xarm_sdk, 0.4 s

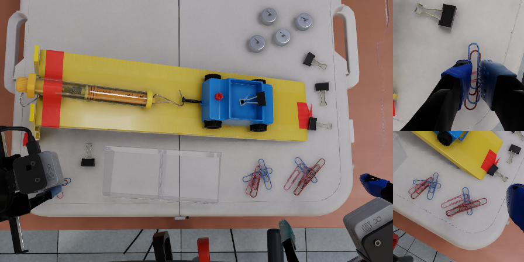R 195 -175 142, 69 37 -62, 49 -87 3, 99. L 220 188 35, 11 -46 -88, -97 -26 1, 9. Camera 204 -35 638, 16 3 -99, 1 -100 -2
right.set_servo_cartesian([194.8, -175.4, 142.4, 177.7, -51.9, 31.4])
right.set_gripper_position(847)
left.set_servo_cartesian([220.3, 187.9, 35.5, 179.2, -28.1, -74.7])
left.set_gripper_position(76)

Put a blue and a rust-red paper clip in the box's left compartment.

left.set_servo_cartesian([221.9, 184.2, 72.4, 179.3, -28.0, -67.1])
left.set_gripper_position(51)
